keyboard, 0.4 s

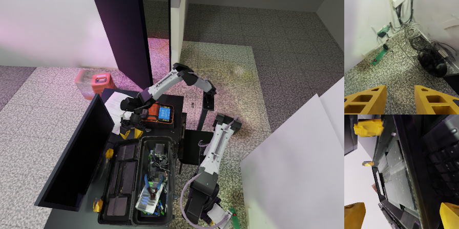R -229 865 378, -28 55 -79, 59 74 31, 72. L 171 804 -3, 44 76 -48, -72 -2 -70, 26. Camera 985, 0 86 52, 100 0 0

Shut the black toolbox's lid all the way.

R> f1 w1 L> x1
